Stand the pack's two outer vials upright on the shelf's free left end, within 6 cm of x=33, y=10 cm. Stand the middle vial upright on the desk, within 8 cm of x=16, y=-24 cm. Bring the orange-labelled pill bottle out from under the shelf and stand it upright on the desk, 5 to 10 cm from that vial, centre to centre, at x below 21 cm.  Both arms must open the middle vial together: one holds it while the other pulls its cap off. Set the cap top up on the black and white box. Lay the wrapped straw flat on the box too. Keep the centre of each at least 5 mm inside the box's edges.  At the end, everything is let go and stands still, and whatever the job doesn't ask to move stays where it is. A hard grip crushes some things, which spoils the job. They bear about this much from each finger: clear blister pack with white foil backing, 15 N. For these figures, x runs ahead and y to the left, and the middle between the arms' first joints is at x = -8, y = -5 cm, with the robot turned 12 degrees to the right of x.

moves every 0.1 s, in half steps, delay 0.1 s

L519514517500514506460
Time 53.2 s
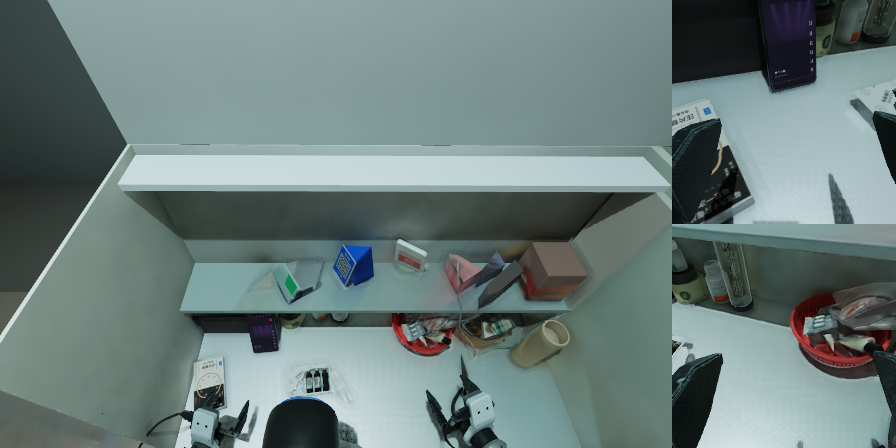C549 R563696305465529589594504535082e561707234 L440719304525528593597498475083e426687220

L540528532503530514460
L553542541501540520460
L552548539499540522470
L556548537495538524483
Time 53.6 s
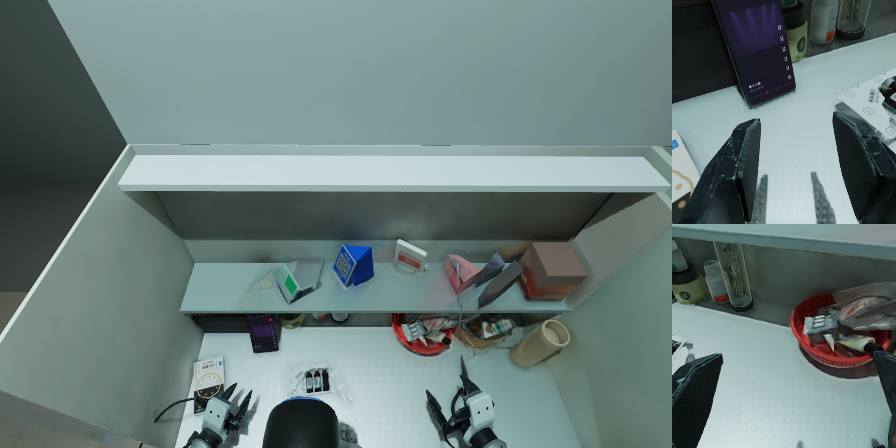C549 R563696305465529589594504535082e561707234 L449723312542527587589507455026e419693229

L558546535494536526494e451514591
L560542532494536528500e458504599
L558538533494534528500
L556534529494532528500
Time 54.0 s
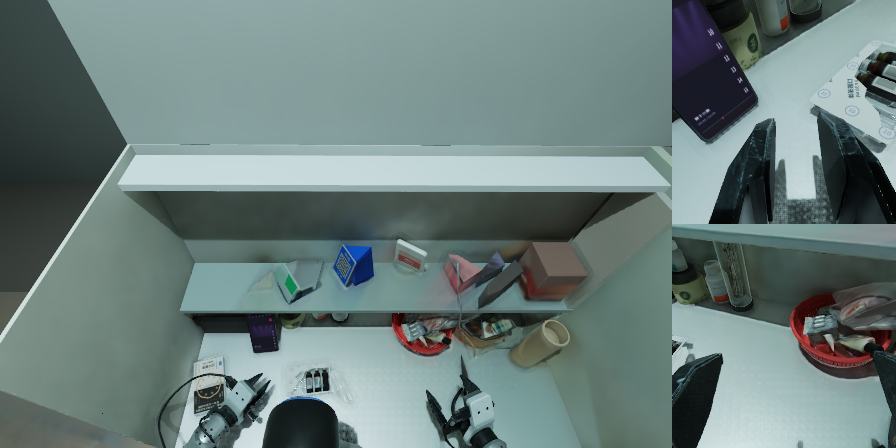C549 R563696305465529589594504535082e561707234 L461729319557535574573519435021e412697245

L553534523492532531500
L551534517490530533500
L551534511488532535500
L546532505486530537500
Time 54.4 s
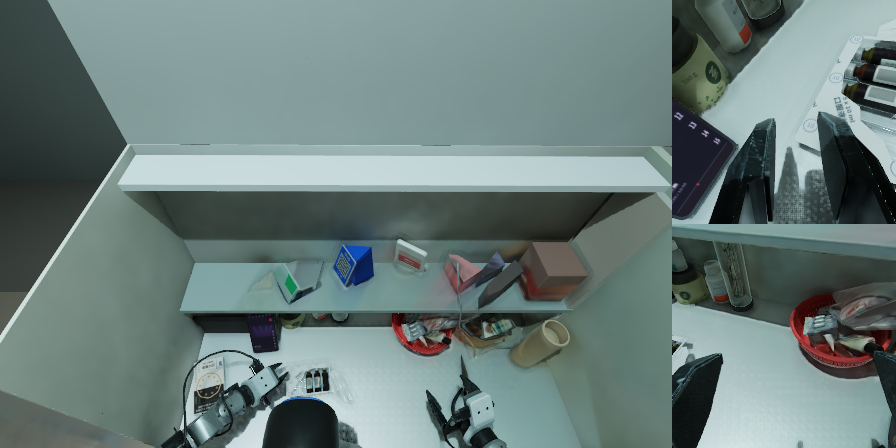C549 R563696305465529589594504535082e561707234 L472731324564546562554531421021e410700262

L542528503488530537500
L536524502490528541500
L530520504495528542500
L522516505497526542500
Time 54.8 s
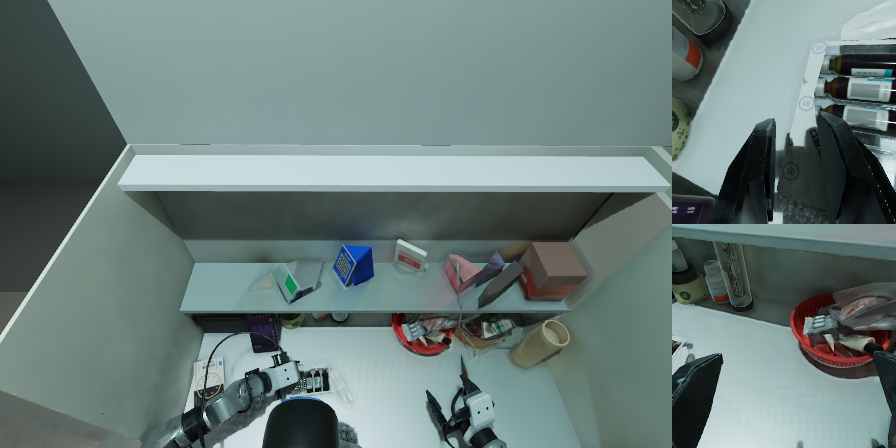C549 R563696305465529589594504535082e561707234 L483733324564561546529535411021e414703277

L518514507498526540500
L516510507500526538500
L513506509502526538500
L511504509504526536500
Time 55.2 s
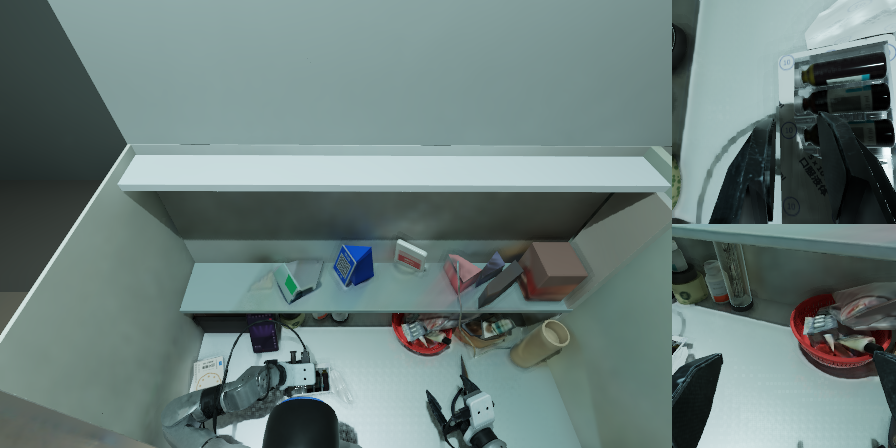C549 R563696305465529589594504535082e561707234 L488735323557575532503537407021e421701290

L509500509506528536500
L507498510506530532500
L505496510508530530500
L505496510508532528500
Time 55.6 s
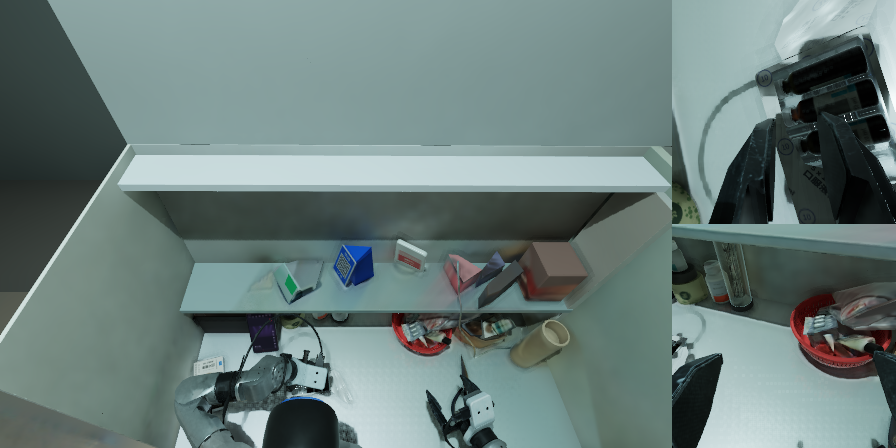C549 R563696305465529589594504535082e561707234 L490737321547586521476535410021e426695298

L507492510508534526500
L503490510507536524500
L501490510505538522500
L501488510505540520500
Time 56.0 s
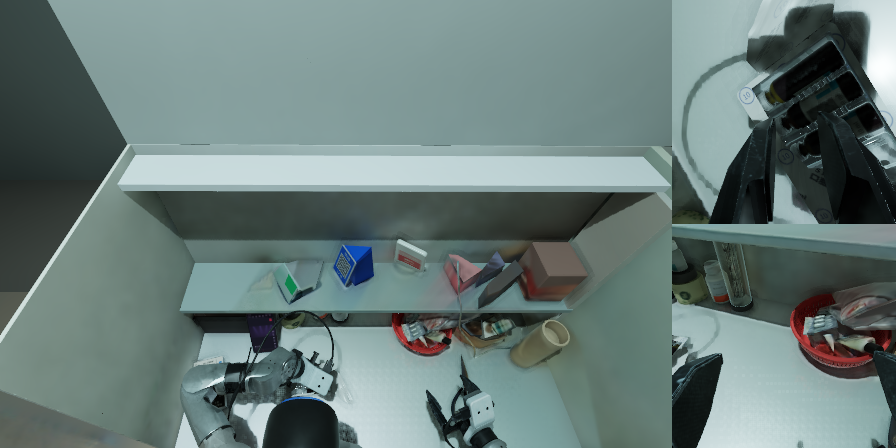C549 R563696305465529589594504535082e561707234 L491738319538592511451530418021e430690302

L501488510505540518500
L497486510505540518500
L496484508503540516500
L494482508501542514500
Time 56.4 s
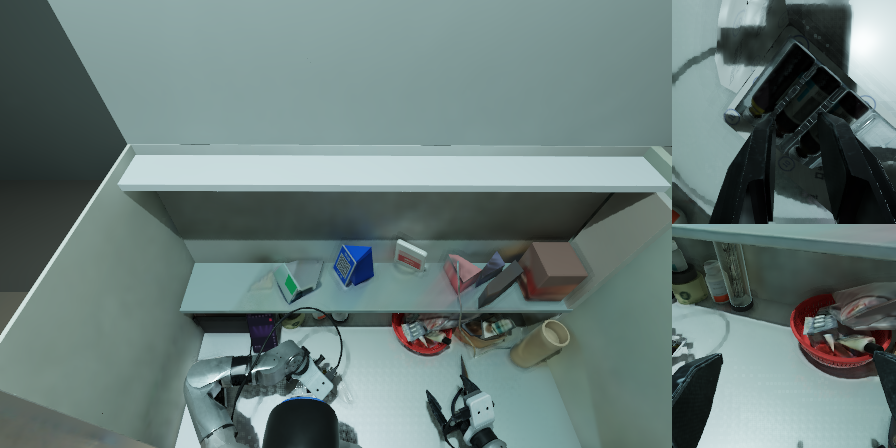C549 R563696305465529589594504535082e561707234 L490738317529596499428521433021e433687304

L493480508501542512500
L491478509501542512500
L491478509499542512500
L490476507497542510500
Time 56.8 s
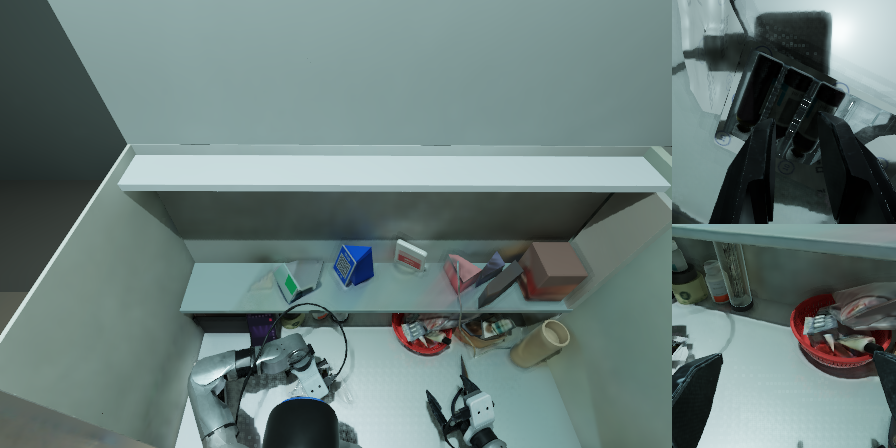C549 R563696305465529589594504535082e561707234 L488738315519597487412511454021e435686305

L488474505495540510500e523472509
L488474503494540508500e523466509
L490476499491538509500
L494484500494524504500
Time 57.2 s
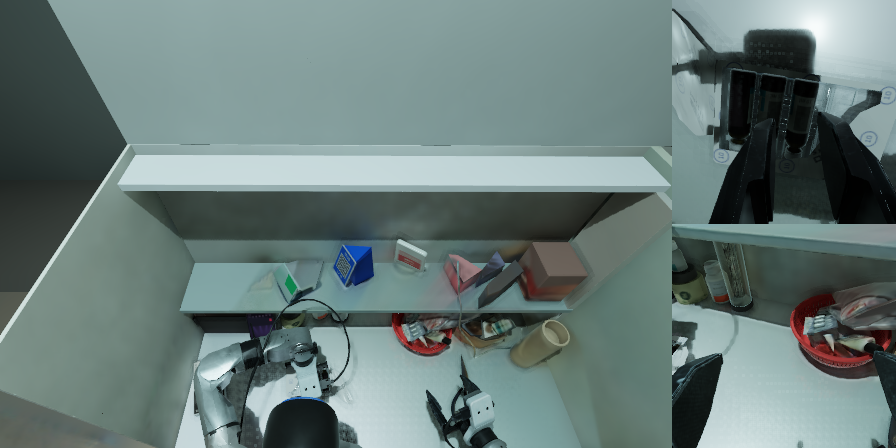C549 R563696305465529589594504535082e561707234 L485736313507597477402502479021e439684307

L498488508500512500500
L501494510502506500500e510476501
L500498508502506500500e514472503
L502502506502506500500
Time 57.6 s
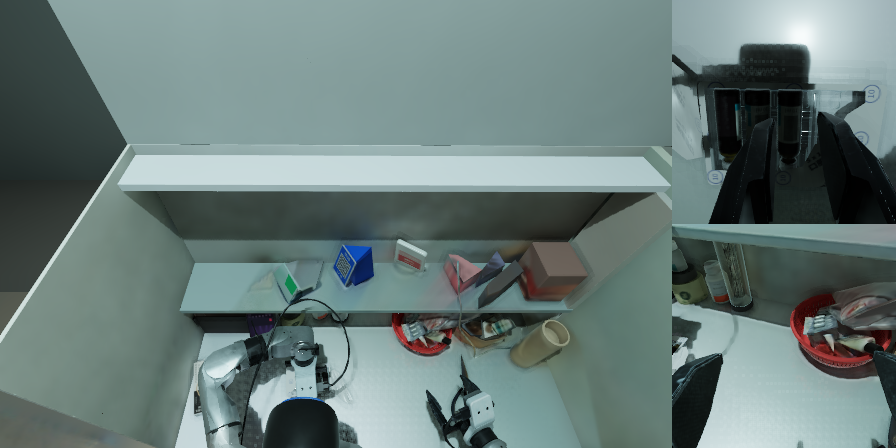C549 R563696305465529589594504535082e561707234 L484737312503596474401500487021e441683307

L502500506502504500500
L505492512
L505490514
L505488516506498498500
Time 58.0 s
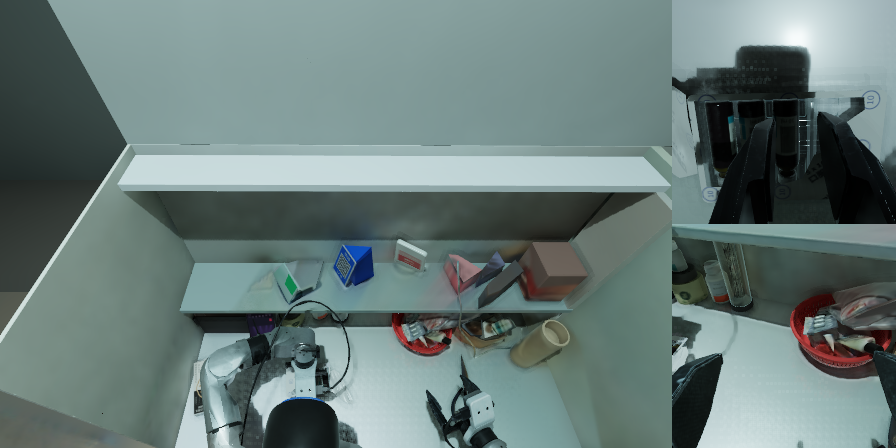C549 R563696305465529589594504535082e561707234 L484739311502596472401499490021e442682308

L505488516506498498500
L507488516506498498500
L507488514506498498500
L507488512
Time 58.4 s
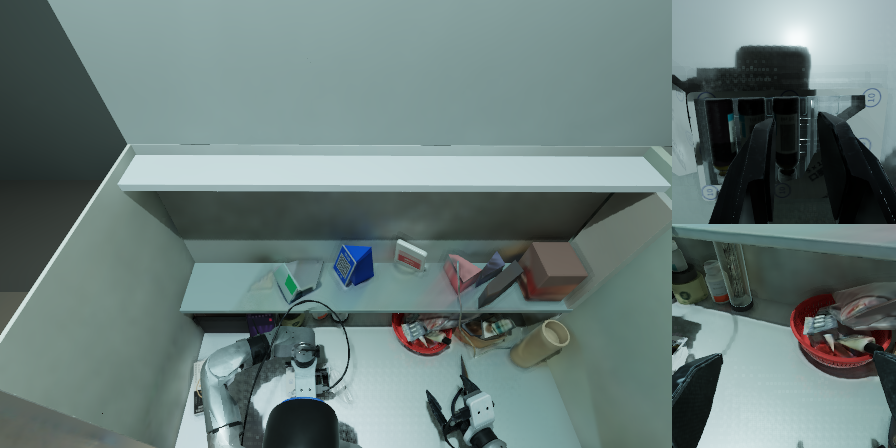C549 R563696305465529589594504535082e561707234 L484738311502596472401499489021e442682308

L504490508
L502494506
L500496504
hold
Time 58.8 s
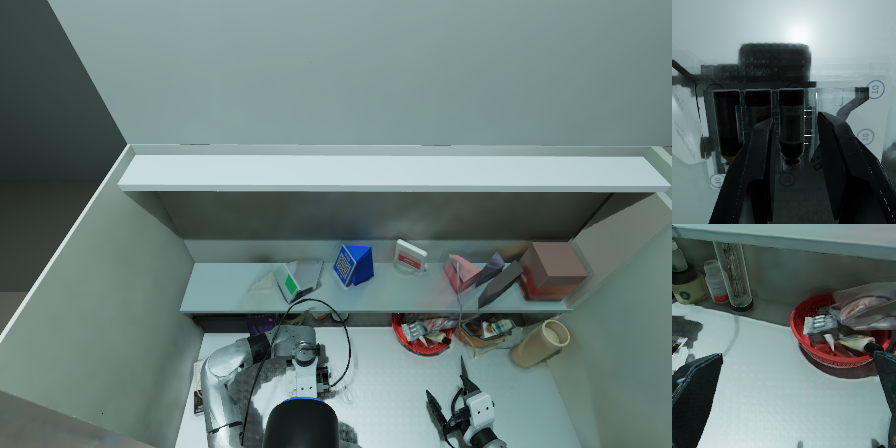C549 R563696305465529589594504535082e561707234 L485737313503597474401500489021e442681308

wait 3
L498502500
L494504502500498498500
L494510504
L494516502e504492500
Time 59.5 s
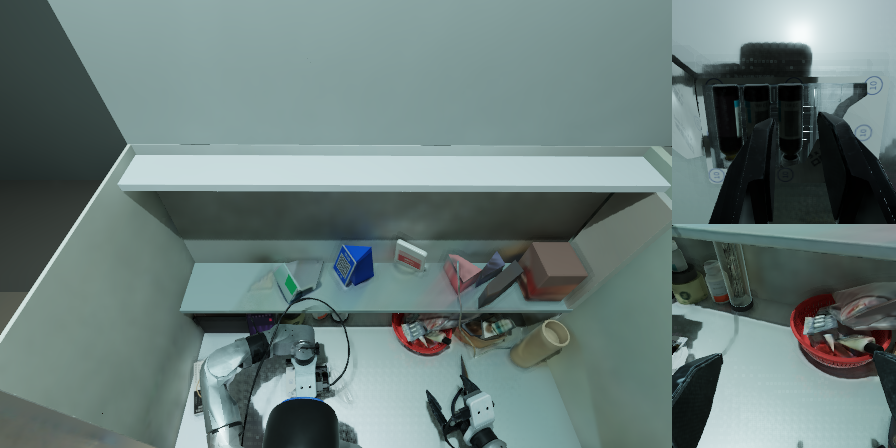C549 R563696305465529589594504535082e561707234 L484737313504597474401501488021e442681308

L496520500e510490501
L496522498
L500520496
L500518498
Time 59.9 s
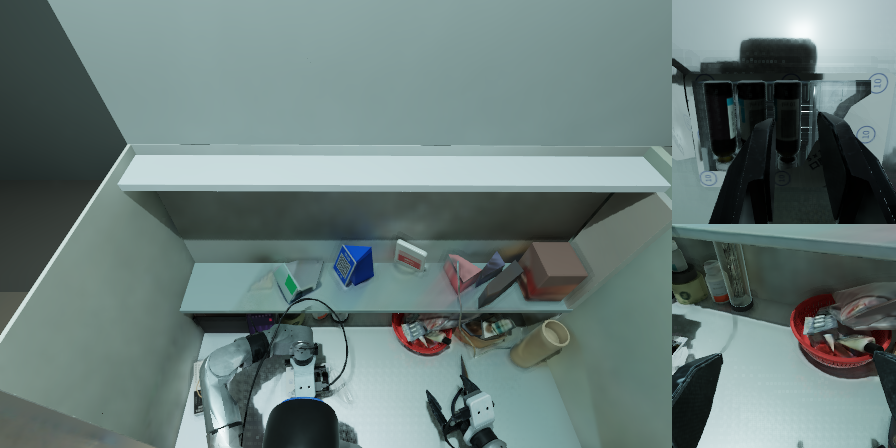C549 R563696305465529589594504535082e561707234 L484740314505597475401501487021e442680308

L498518496
L496520498
L496520498
L496520498e508500504
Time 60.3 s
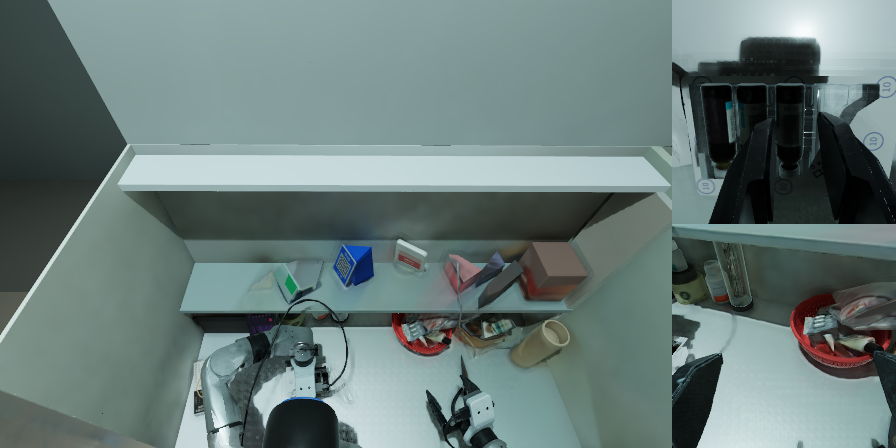C549 R563696305465529589594504535082e561707234 L484742313505597474401502487021e443681308

L496518498e508498502
L494518498
L498514498
L498512498
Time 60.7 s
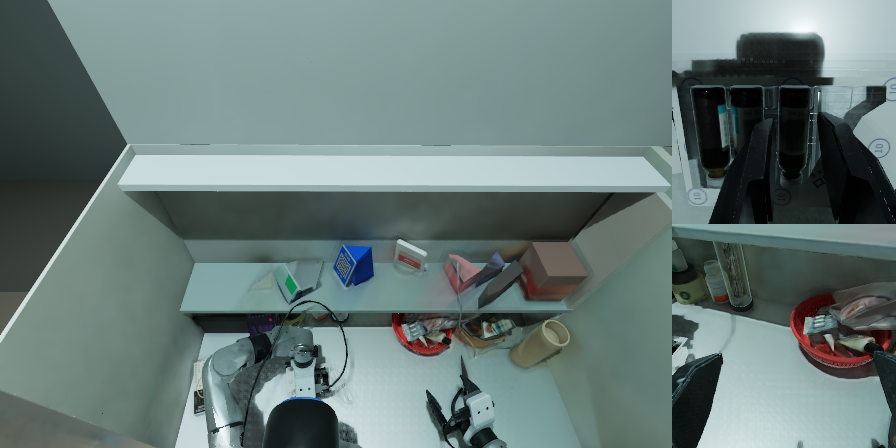C549 R563696305465529589594504535082e561707234 L484743313505597474401502487021e443681308

L496510498
L496508498
L496508498
L496508496
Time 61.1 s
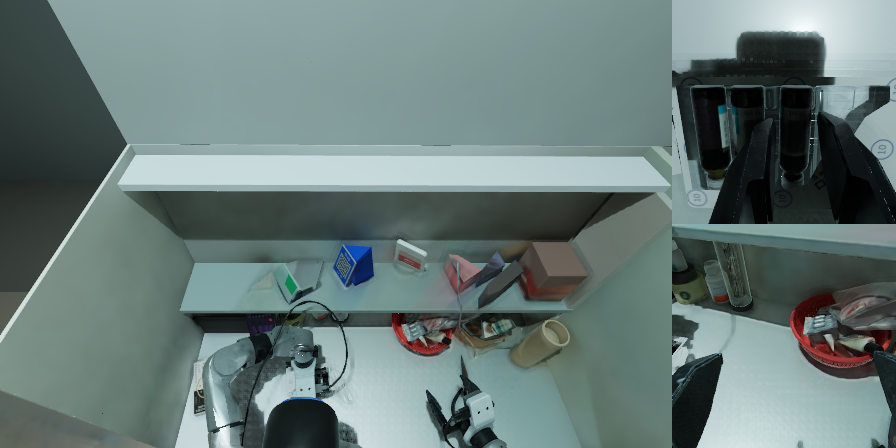C549 R563696305465529589594504535082e561707234 L484744313505597474401501487021e444681308

L498506498
hold
hold
hold
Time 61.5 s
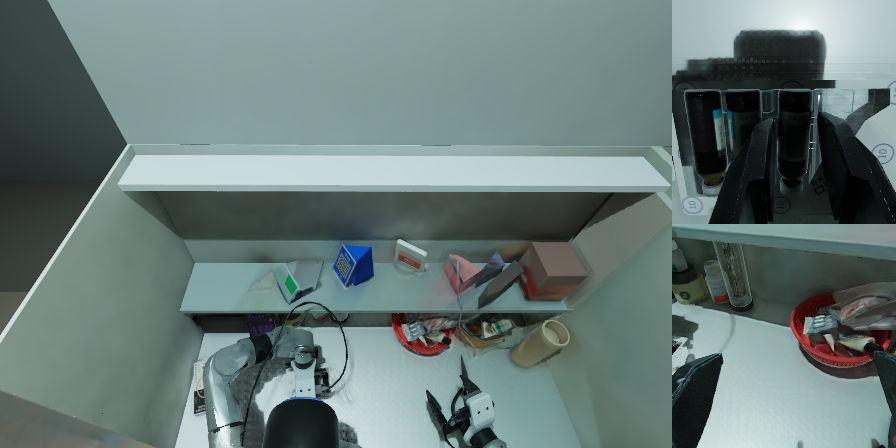C549 R563696305465529589594504535082e561707234 L483745313504597474401501488021e444681308

hold
L500500500500498500489
L500500500500500500489
L500500500500500500492
L500500500500500500492
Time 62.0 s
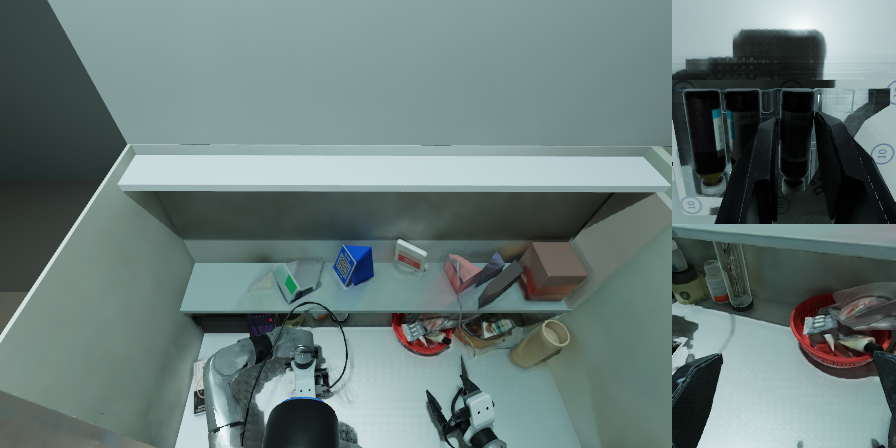C549 R563696305465529589594504535082e561707234 L483745313504597474401501488017e444681308

L500500500500500500493
L500496498
L500492498
L500480500
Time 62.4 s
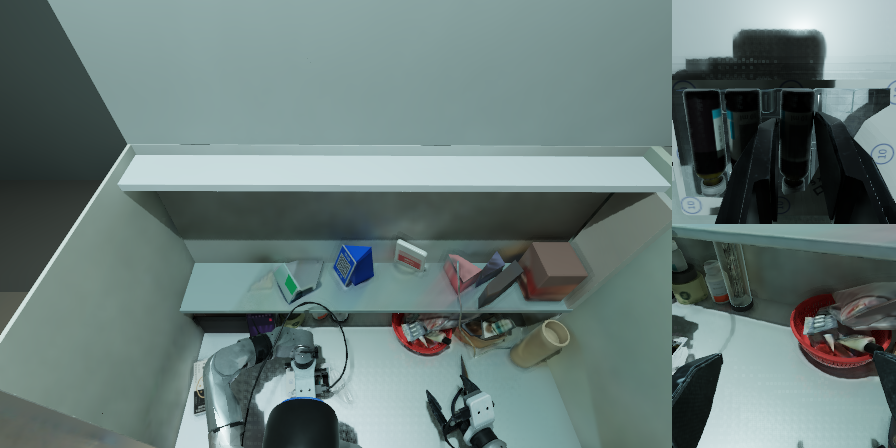C549 R563696305465529589594504535082e561707234 L483745313504597474401501488017e444681308

L500468502
L502454500
L504446500
L487440513514496503490
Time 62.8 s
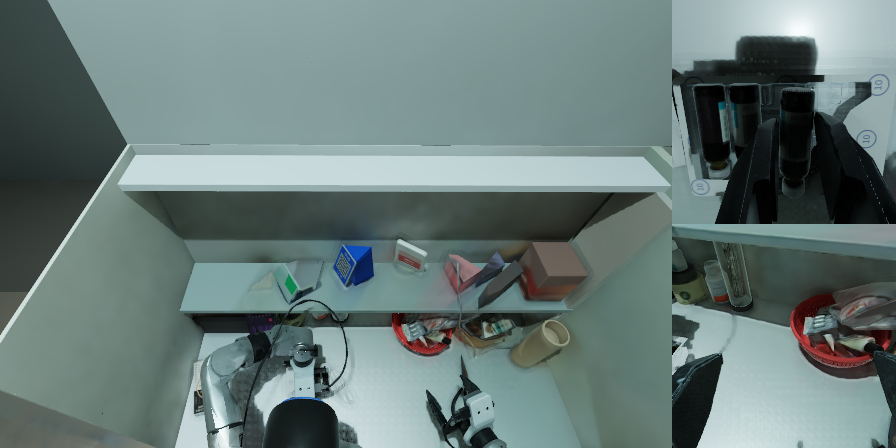C549 R563696305465529589594504535082e561707234 L483739313503597475401500488017e442677307

L472438526528492506490
L458438533539490510490
L456444535543492511490
L454444535545492513490e471446460
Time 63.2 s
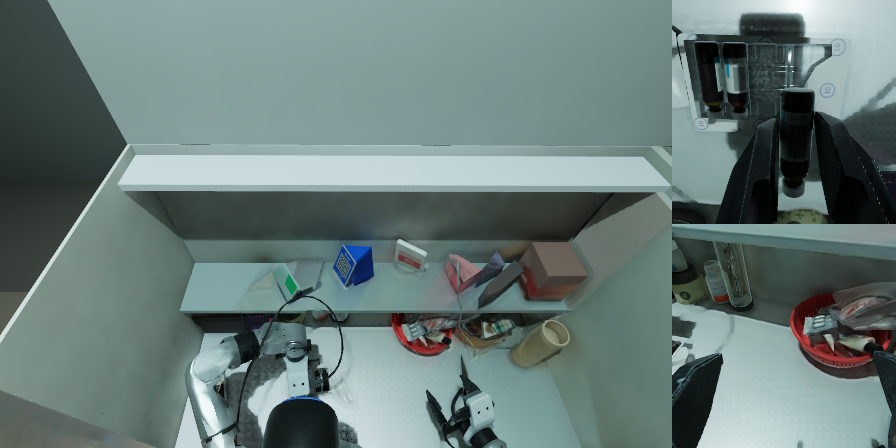C549 R563696305465529589594504535082e561707234 L477728319500600495402499482017e437668302

L452444537545490513490e473452458
L448446535543490511490
L448450535543490509490
L448446535545492511490
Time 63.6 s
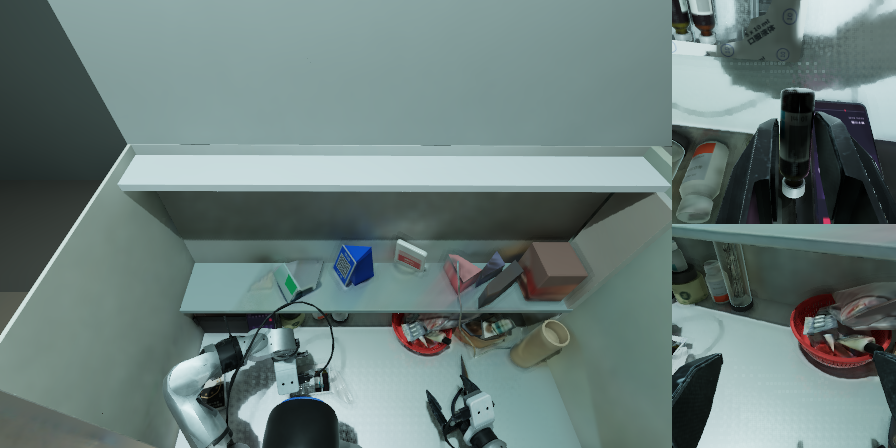C549 R563696305465529589594504535082e561707234 L469717325493597522403499477017e431661294

L446444537545492511490
L444440537547492511490
L442440538547492511490
L442440536547492513490
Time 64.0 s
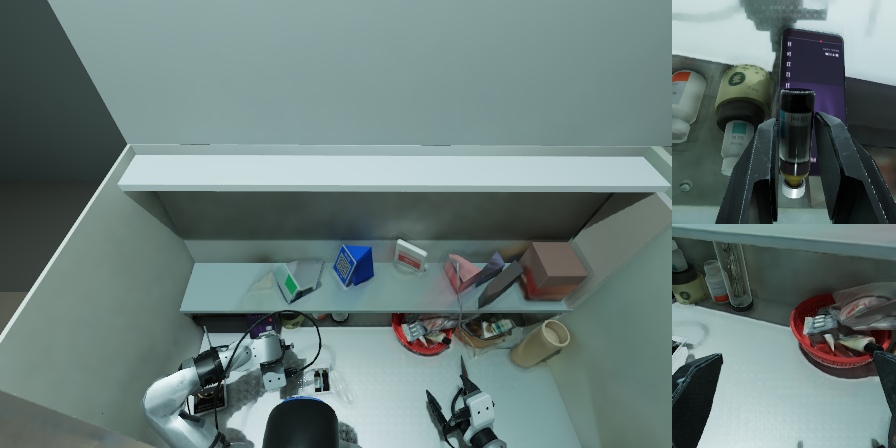C549 R563696305465529589594504535082e561707234 L459707332487587548404501472017e425660287

L440440536545490515490
L438440536545488515490
L436440536545488517490
L438444536543486519490
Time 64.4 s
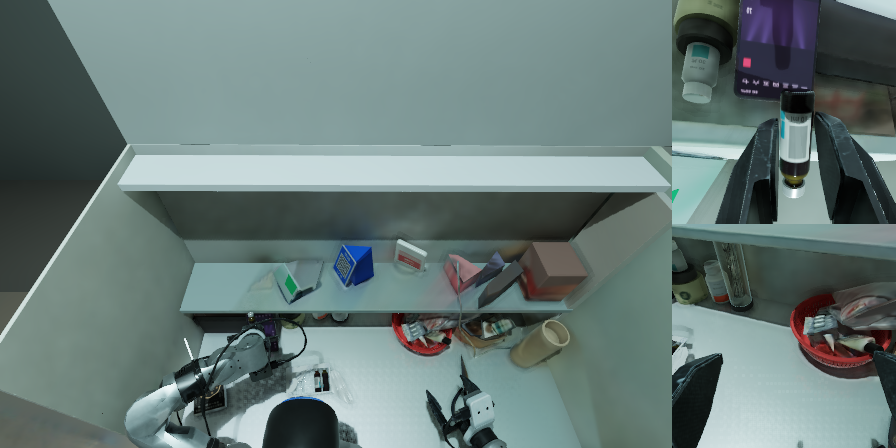C549 R563696305465529589594504535082e561707234 L449697338478570568406502466017e421661281

L438448538543484521490
L438454540541482522490
L438460540541480522490
L460474529527486514490
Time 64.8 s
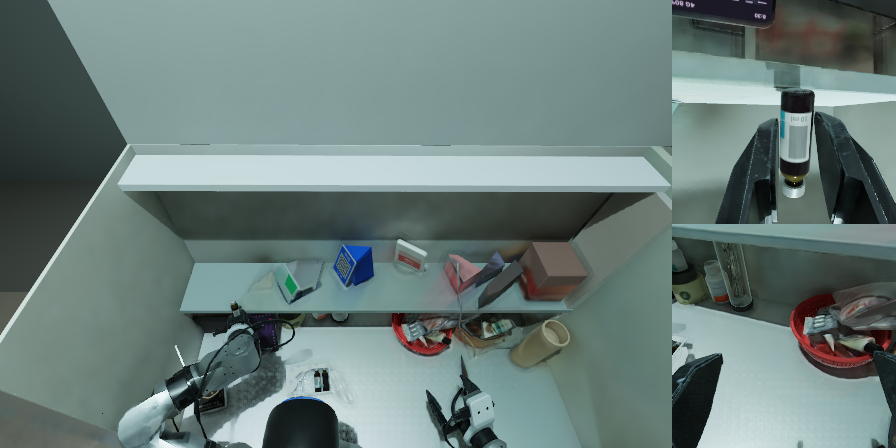C549 R563696305465529589594504535082e561707234 L438690345464549579409500458017e419663279

L464478526525486513490e502496504
L464482526523486513490e504496506
L460484527523486515490
L473488518517492509490
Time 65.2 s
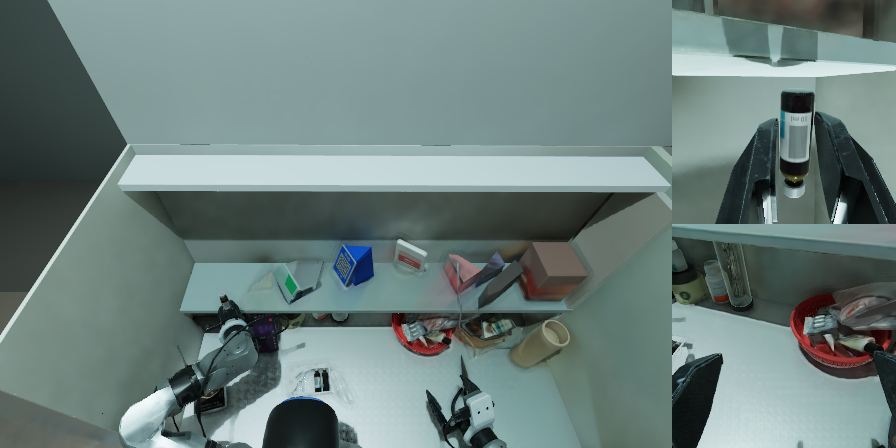C549 R563696305465529589594504535082e561707234 L432688349454536581413500451017e419663279

L481494517512496507490
L485498519508496506490
L483500519508496504490
L487496517508496504490
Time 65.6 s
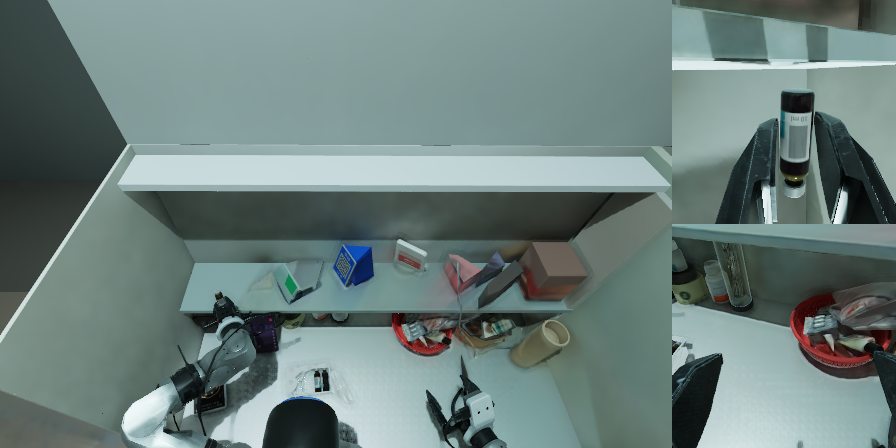C549 R563696305465529589594504535082e561707234 L429688351451531582414499449017e419664281

L487496515508498504490
L487496517508498504490
L487498517508498504490
L489496513506498504490
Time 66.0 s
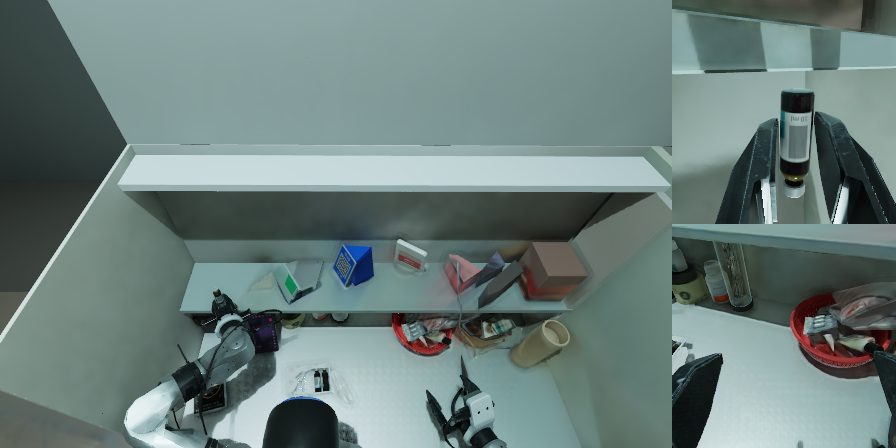C549 R563696305465529589594504535082e561707234 L427689353450529582415500448017e419664282

L494494508504498504490
L498492504
L498492504
L498492504
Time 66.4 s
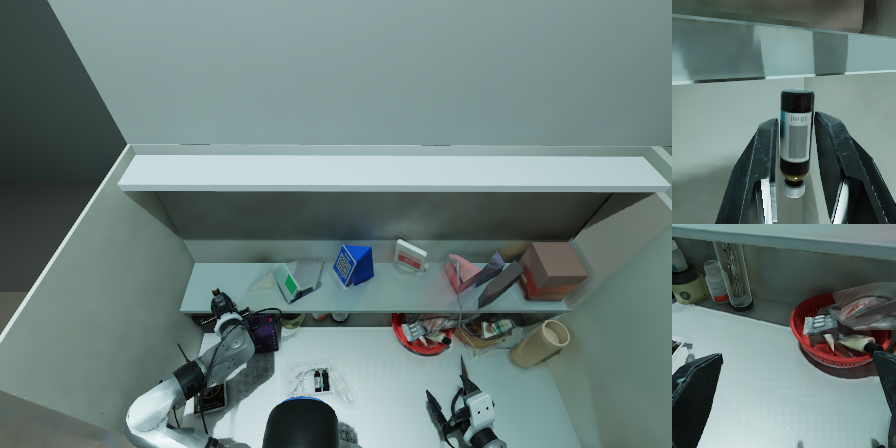C549 R563696305465529589594504535082e561707234 L427689354450528582415500448017e419665282

L498492504
L500494502
hold
hold
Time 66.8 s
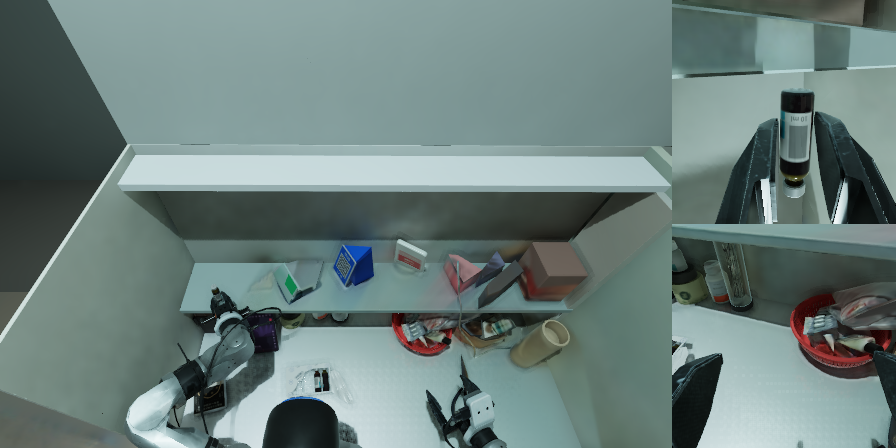C549 R563696305465529589594504535082e561707234 L426689354449527582415500447017e419665282

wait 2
L500502500
L500506500
L500508500
L502510500
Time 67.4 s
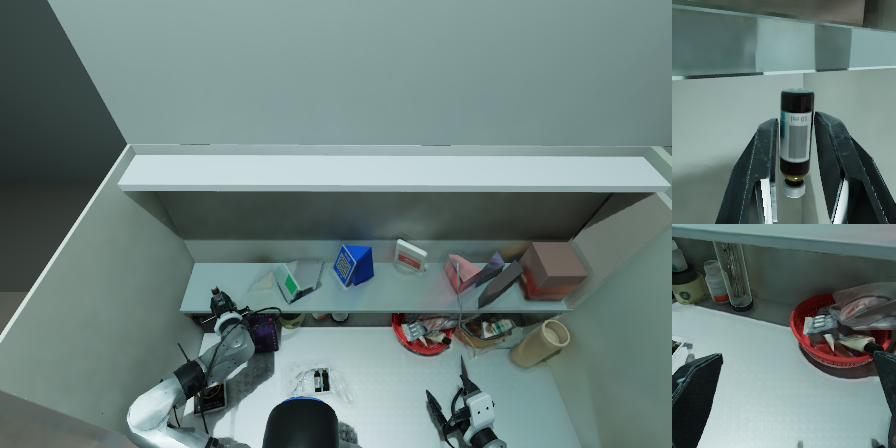C549 R563696305465529589594504535082e561707234 L426689354449526582415500447017e419665283

L500510500
L500510500
L500510498
L500512498
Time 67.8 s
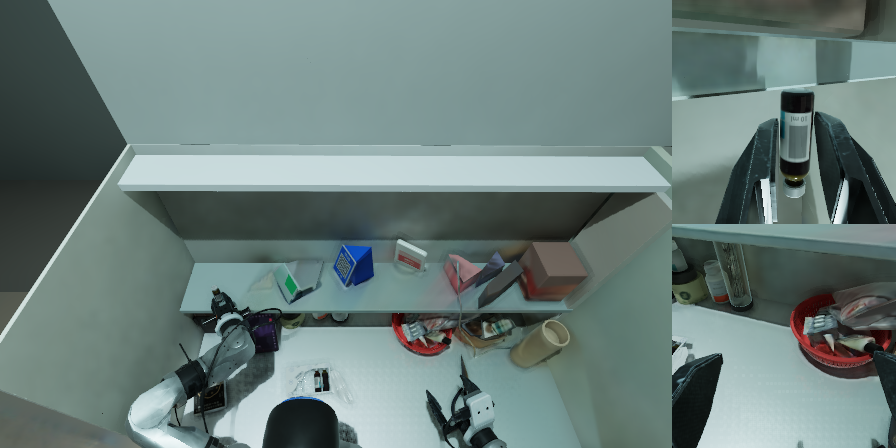C549 R563696305465529589594504535082e561707234 L427690355449526582415500447017e419665283

L500512498
L500512500
L500510500
L500514498
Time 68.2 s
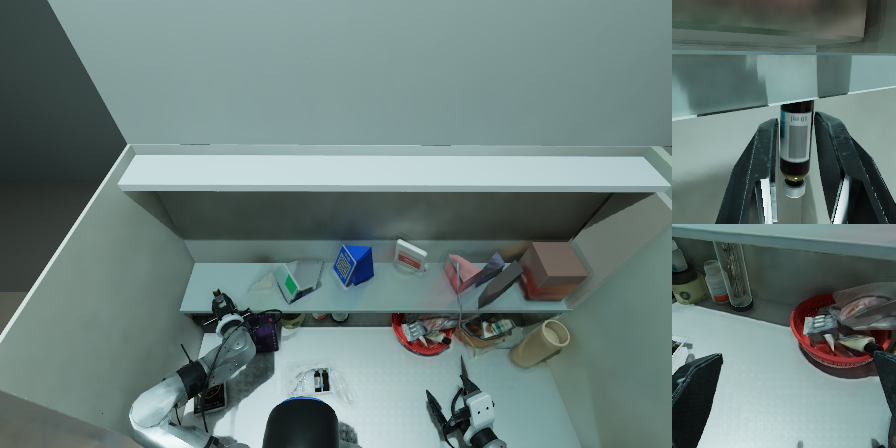C549 R563696305465529589594504535082e561707234 L427691355449526582415501447017e419666283

L498516498
L500500500500500500490
hold
hold
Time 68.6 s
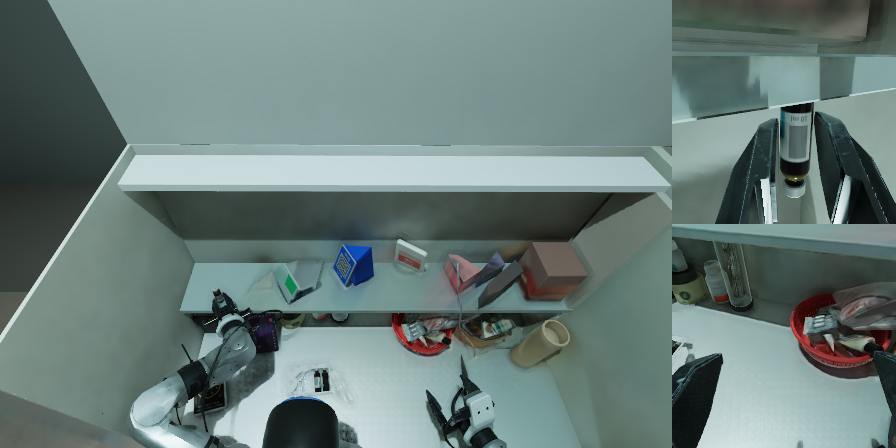C549 R563696305465529589594504535082e561707234 L427691355449525583415501447017e419666284

hold
hold
L500502500500500498514
L500502500500500500511
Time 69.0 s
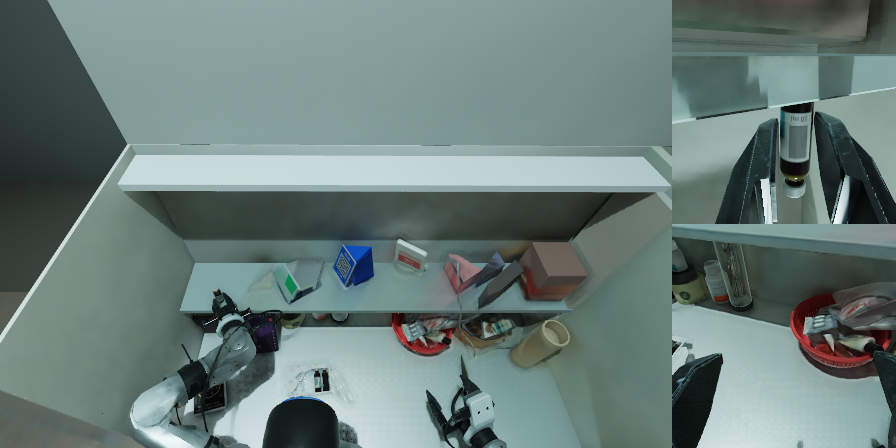C549 R563696305465529589594504535082e561707234 L427691355449525582415501447020e419666284

L498502500500500500507
hold
hold
hold
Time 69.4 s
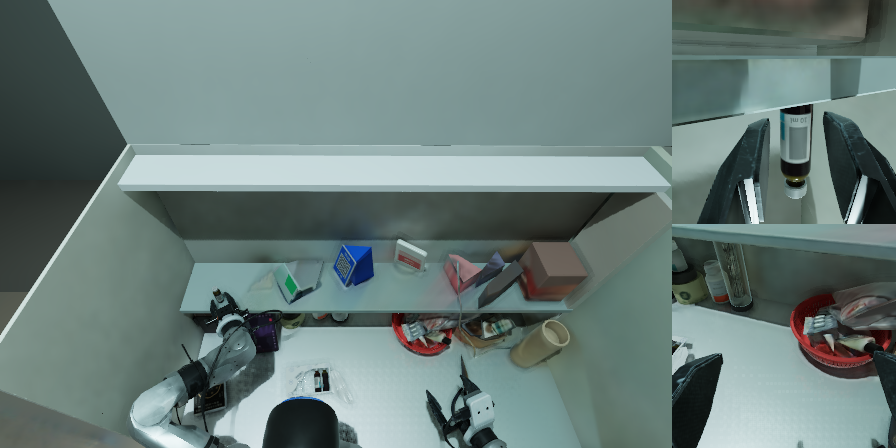C549 R563696305465529589594504535082e561707234 L427691355449525582415501447027e419666284

L502498496
L506498492
L511498483
L515496477
L522492467
L528490462
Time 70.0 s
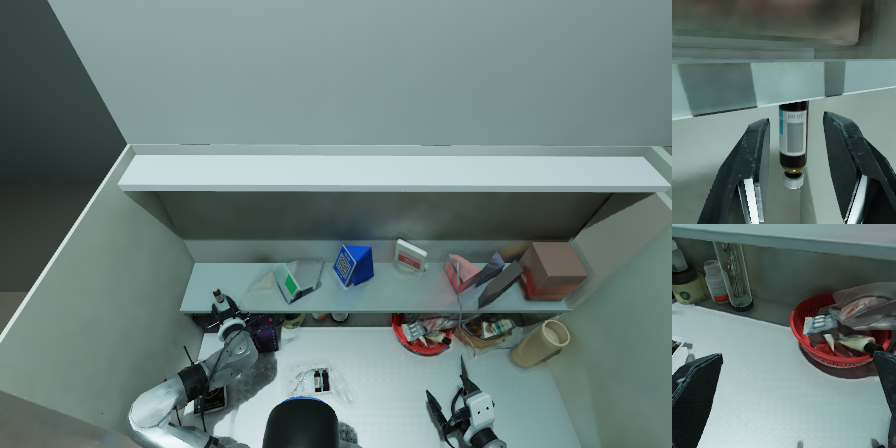C549 R563696305465529589594504535082e561707234 L429691351449526582415501447027e419665283

L530504458489500491500
L529520456475500483500
L534540460463506478500
L540550464459516480500
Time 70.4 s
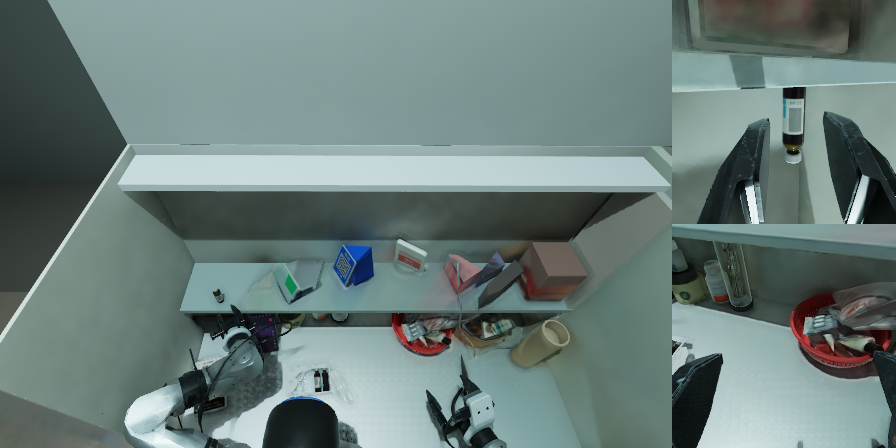C549 R563696305465529589594504535082e561707234 L434693344452538579415502447027e419664281

L548550469459520480500
L550550471459520482500
L555550475459518482500
L555548477459516482500
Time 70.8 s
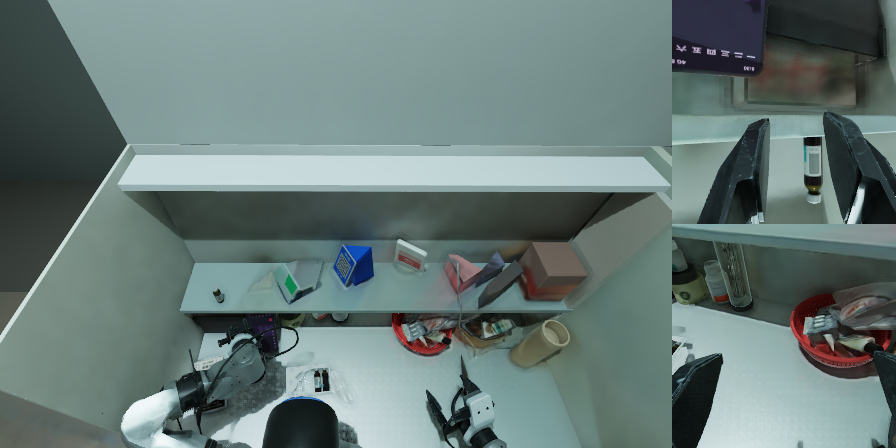C549 R563696305465529589594504535082e561707234 L442702339466561572410500457027e420663281

L557548478457516483500
L557548478455514485500
L559548476455514485500e530482528
L559546476455512483500
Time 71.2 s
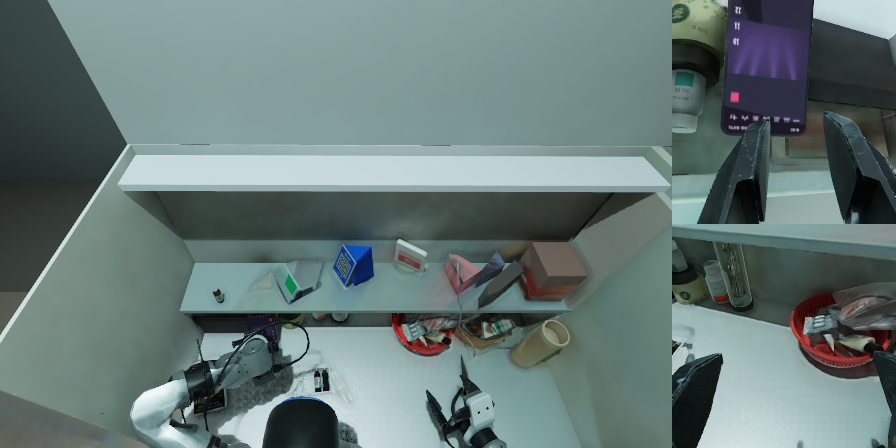C549 R563696305465529589594504535082e561707234 L453709335479579557406499467027e424661285

L557548475455510483500
L557548475455510483500
L561544474455510483500
L563540474457510483500
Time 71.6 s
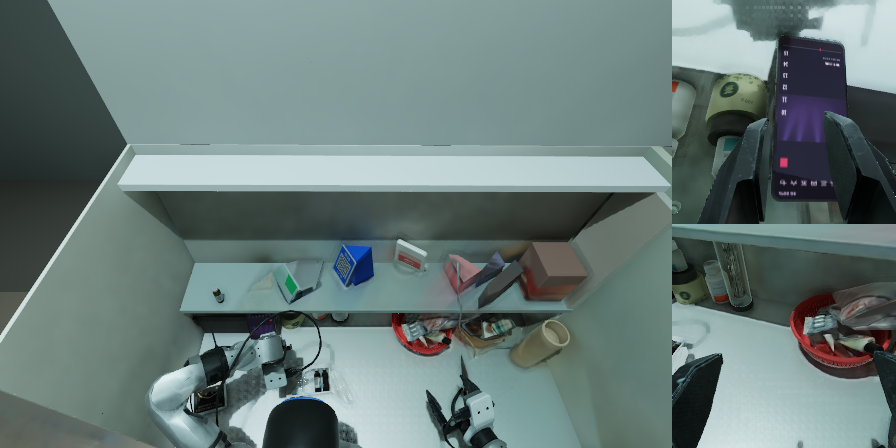C549 R563696305465529589594504535082e561707234 L463718331489593535404499474027e430660292

L565538474457510483500
L565538474457510481500
L566538472457510481500
L567534474459510480500
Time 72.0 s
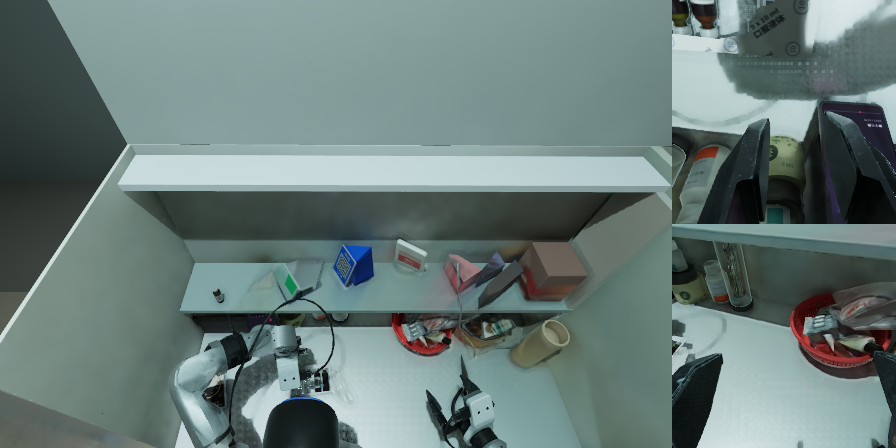C549 R563696305465529589594504535082e561707234 L474726326499600509402501480027e437663299

L545518481473506486500
L539514484477504485500
L537518482475504487500
L539522482473506488500
